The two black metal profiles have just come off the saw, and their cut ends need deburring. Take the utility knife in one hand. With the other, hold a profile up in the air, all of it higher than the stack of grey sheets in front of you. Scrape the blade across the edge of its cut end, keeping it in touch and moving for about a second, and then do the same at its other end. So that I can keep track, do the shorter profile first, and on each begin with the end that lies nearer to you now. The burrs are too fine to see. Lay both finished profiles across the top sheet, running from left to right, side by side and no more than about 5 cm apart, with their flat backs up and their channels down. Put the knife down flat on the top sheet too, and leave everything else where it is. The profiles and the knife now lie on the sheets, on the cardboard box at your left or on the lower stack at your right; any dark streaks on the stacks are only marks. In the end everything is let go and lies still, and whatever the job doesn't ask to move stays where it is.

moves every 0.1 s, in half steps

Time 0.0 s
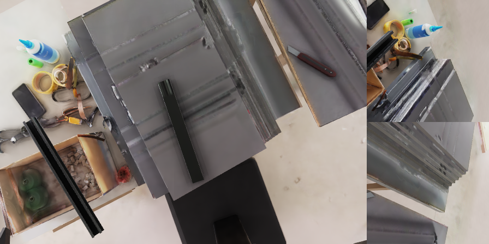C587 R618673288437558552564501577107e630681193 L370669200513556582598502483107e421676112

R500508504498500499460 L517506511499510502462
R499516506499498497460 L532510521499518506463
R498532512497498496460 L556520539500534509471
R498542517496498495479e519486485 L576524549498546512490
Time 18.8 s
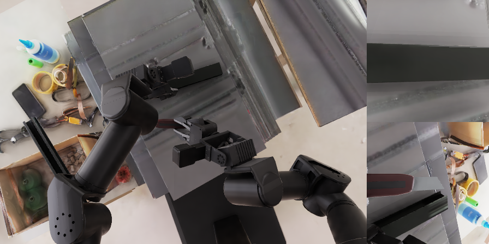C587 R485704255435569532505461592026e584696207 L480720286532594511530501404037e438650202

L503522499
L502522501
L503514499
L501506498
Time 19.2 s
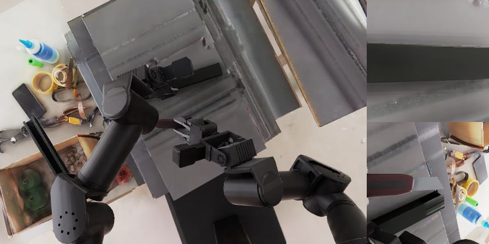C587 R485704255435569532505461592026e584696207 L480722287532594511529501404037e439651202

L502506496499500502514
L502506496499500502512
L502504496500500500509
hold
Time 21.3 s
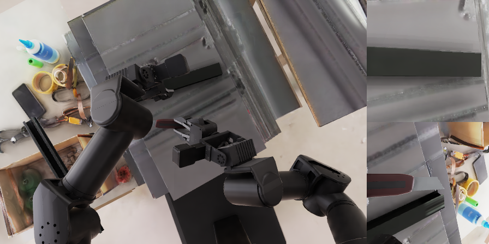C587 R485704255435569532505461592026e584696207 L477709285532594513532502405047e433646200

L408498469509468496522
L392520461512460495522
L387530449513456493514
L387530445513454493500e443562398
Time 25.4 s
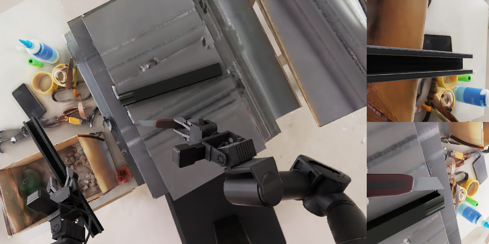C587 R485704255435569532505461592026e584696207 L386729215459565564585500553048e447691108

L500502500498500499467
L500500500500500500486
L502500501500500500488
L502500501500500500488
L500500500500500500488
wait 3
L499500502
L499486502
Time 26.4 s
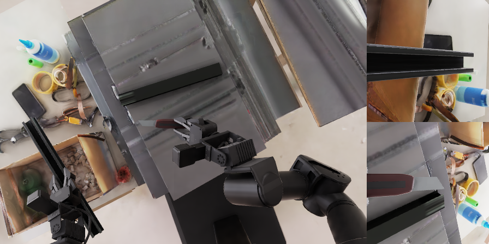C587 R485704255435569532505461592026e584696207 L386729215459565564585500553037e446691108

L500472500
L499452502
L496438503
L495444504
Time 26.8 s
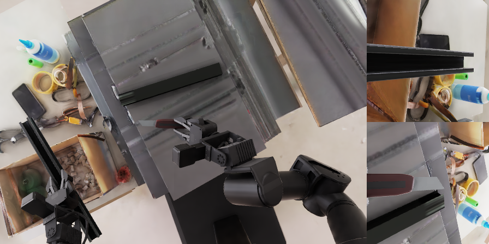C587 R485704255435569532505461592026e584696207 L387721215460566564585500553037e445692110

L493454505
L495474504
L496486503
L497496501
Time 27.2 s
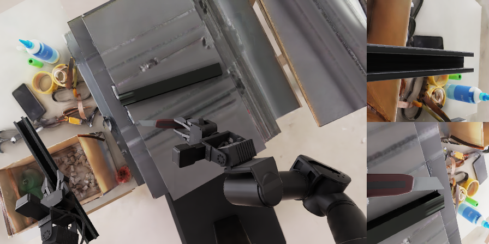C587 R485704255435569532505461592026e585696206 L386717215459565564585500553037e444692112

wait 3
R494496495504496502490 L515488506504506493490
R489492490509490505490 L533478511508512484490
R483490480517480511490 L554458517515518476490
R481488476522474514490 L569446523519524469490
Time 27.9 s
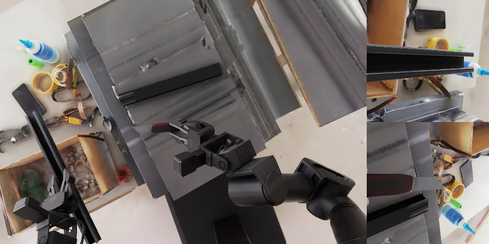C587 R482701252428562531497452588026e589697204 L396712218477565572589484543037e444692113

R482488470524472515490 L580434529524528463490e481496510
R480484469525470518490 L583426530526530459490e476494512
R485488469524470515490 L573434525521528464490
R490490477523474512490 L566438526519524467490
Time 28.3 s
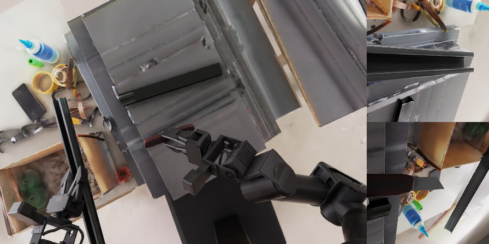C587 R477697245415547524486436575026e598696201 L415698224512554584586453518037e440692116

R488490476524474515490 L575428530521526464490
R485486472527470517490 L583422532523530460490e466484509
R487486468528468515490 L585414536526530459490e457474496
R487484468527468517490 L591426530520534458490
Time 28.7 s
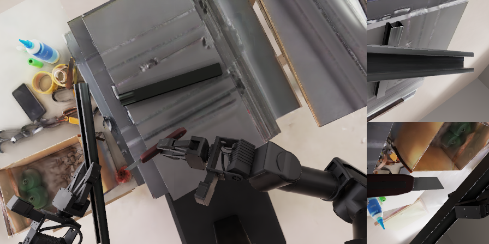C587 R473693238406531511480420557026e605693204 L433681230543530585569429490037e435690121

R487484468527468517490 L594422532521534457490
R489484469530468516490 L589412538524532458490e473490531
R491482470530468516490 L589408538524534458490e472488535
R492482469528468515490 L591414532521534459490
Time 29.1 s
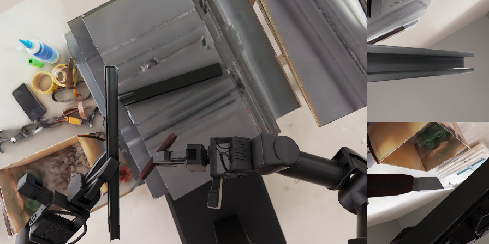C587 R471689230402518492480408534026e606689211 L451663237567498574538415463037e431689129

R493480469527470517490 L590406536524534458490
R493480469527470517490 L587400537524534458490
R496484473527472514490 L577406534521530464490e511506578
R496482478522476514490 L571414528519526467490e516504572
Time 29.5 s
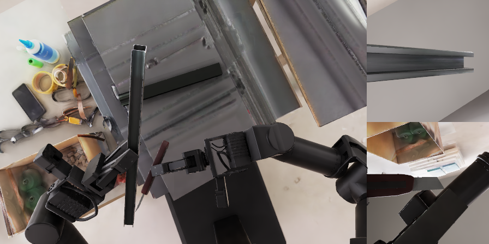C587 R471685223404510474487402512026e603686218 L468644243577467555504417445037e433692143

R495486484515482510490 L552438521515520476490
R497492489512488507490 L537456515511514483490
R497494496507494504490 L518476509505506491490
L508492502
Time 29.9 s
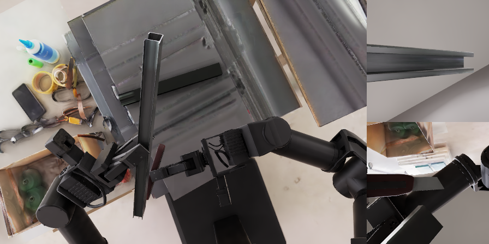C587 R470683221406508467490401504026e601685221 L474637246577457547491420440037e436692151

hold
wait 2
R502492496
R505486496
R505480498
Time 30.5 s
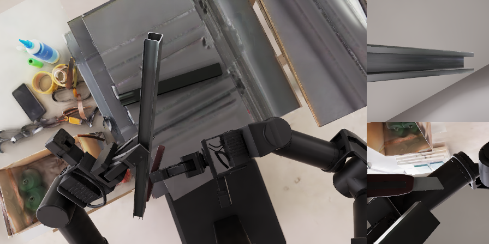C587 R470682220406508467490401504026e601684221 L474637246577456547491420440037e436692151

R504476502
R502476501
R501476503
R503486508
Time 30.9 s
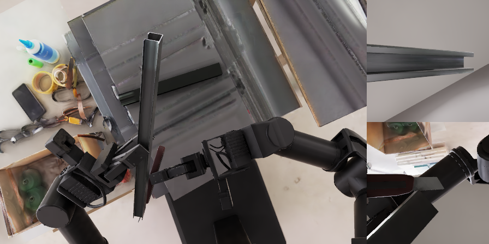C587 R471678220406508467490401504026e601684222 L474636246577456547491420440037e436692151

R501490514
R500490518
R500492518
R501492516
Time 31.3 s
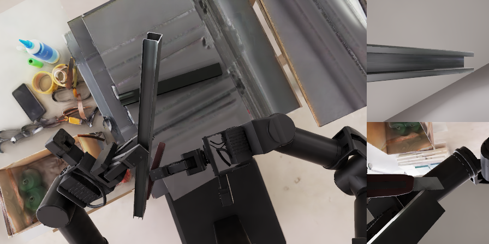C587 R471678222406509467489401504026e601683223 L474636246577456547491420440037e436692151

R500492518
R500492518
R500492518
R501492516
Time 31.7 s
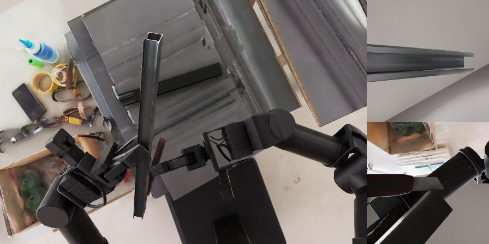C587 R471678225406509467489401504026e601682224 L474636246577456547491420440037e436692151

R501492516
R500492518
R500492518
R500490504
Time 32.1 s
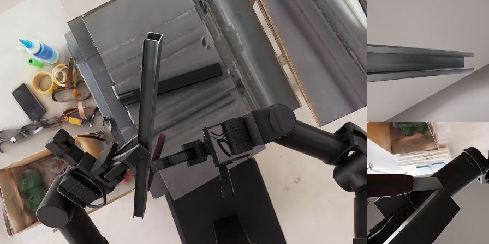C587 R471678227406509467489401504026e600681225 L474636246577456547491420440037e436692151

R498492490
R499492481
R499492477
R500492475
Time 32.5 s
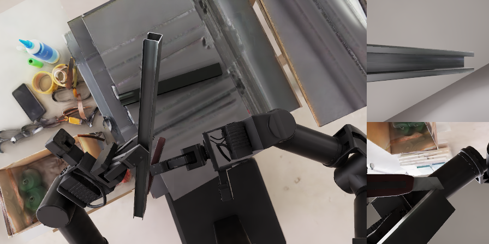C587 R471678225406509468489401504026e601682224 L474636246577456547491420440037e436692151

R500492475
R499502481
R498512487e497514485
R499528493e495514484
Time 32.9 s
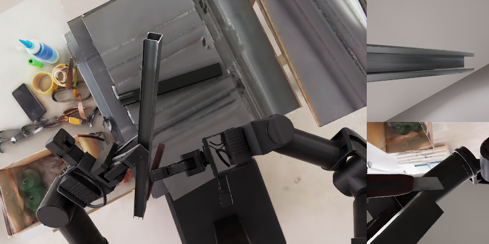C587 R471679221406508467491401504026e601684222 L474636246577456547491420440037e436692151

R501540503 L498500499
R522534532503502486490 L497524485488508496490
R542524554505502473490 L496548473478514491490
R560508584510504464490 L496574464468518488490
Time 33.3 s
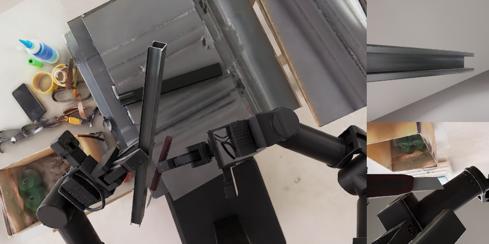C587 R476686228408521467477403502026e604680224 L473642242578457545483415449037e434692147

R570504595513506457490 L496586457462520487490
R575496603514506456490 L497590453458522485490e460476434
R577494604514504456490 L503590452457524484490e456470438
R577494604514504456490 L507590452456524486490
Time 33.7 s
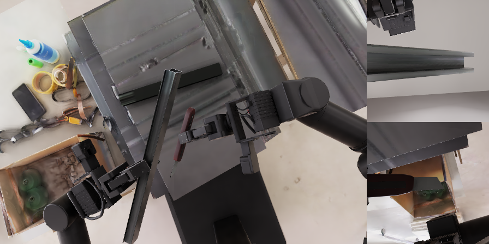C587 R492687247420553473446416495026e609668233 L473659232581461544467408479037e427688135

R575492603514506456490e498448538 L508588450457524487490
R573490602514506453490e489452535 L514584448457524484490
R572484599513504455490 L515582449457524484490
R562482589513504459490 L518572453460524486490e465466489
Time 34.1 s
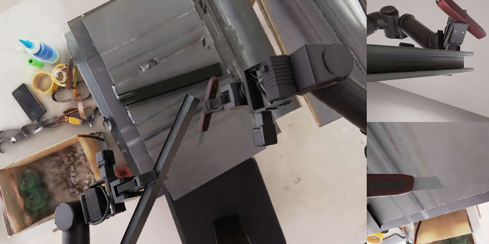C587 R508686267442579480421440491026e608658240 L476675222584464541455412514037e422683129

R554484578512504464490 L517560459465520489490e465466497
R539488555509502475490 L514540469474516493490
R527490539505502482490 L509528478482510495490
R515496519503500490490 L503512490493504496490
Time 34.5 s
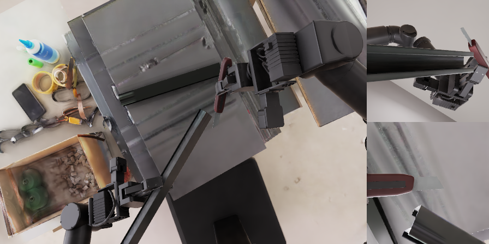C587 R516685277457589486411455489026e604652244 L479683217586466539453418532037e417678129

R501496507
hold
L500496500
L500496500
Le493494505
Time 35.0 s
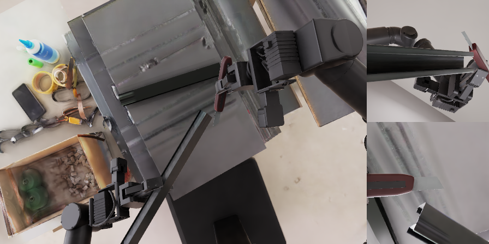C587 R516684278457589486411456489026e604651245 L479683216585465539452419533037e417678129

Le493494505
hold
hold
hold
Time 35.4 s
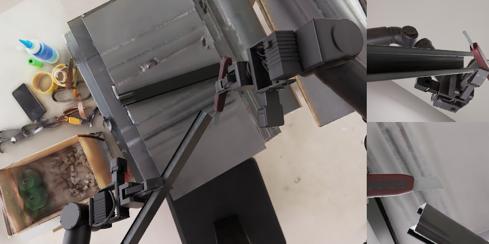C587 R516684278457589486411456489026e604651245 L479683216586466539453418533037e417678129

hold
hold
hold
hold
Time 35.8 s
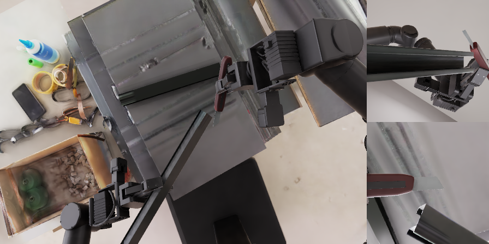C587 R516684278457589486411456489026e604651245 L479683216585465539452418533037e417678129

hold
R496494495
R493488492
R486482488
R482482491
